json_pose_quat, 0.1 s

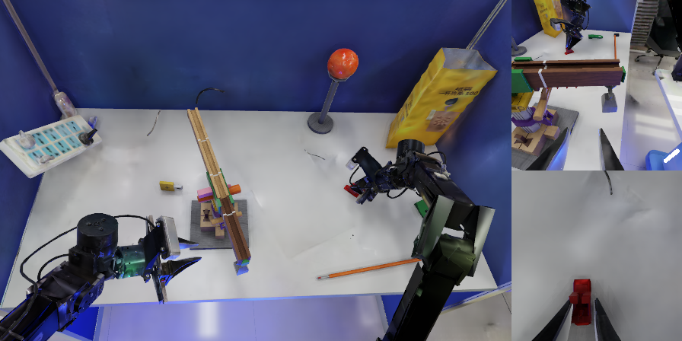R 473 -373 30, 35 37 -86, 72 -70 -1, 18. L 235 62 188, 24 -91 -34, -97 -25 -1, 23. Camera -2 9 853, 54 -10 -84, -6 -99 8
{"right": {"position": [0.473, -0.373, 0.030], "rotation": [0.105, -0.889, -0.374, -0.242], "gripper": 0.018}, "left": {"position": [0.235, 0.062, 0.188], "rotation": [0.347, 0.648, -0.502, 0.455], "gripper": 0.023}}

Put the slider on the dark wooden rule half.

{"right": {"position": [0.473, -0.376, 0.026], "rotation": [0.101, -0.892, -0.372, -0.237], "gripper": 0.008}, "left": {"position": [0.236, 0.062, 0.188], "rotation": [0.347, 0.648, -0.503, 0.455], "gripper": 0.024}}
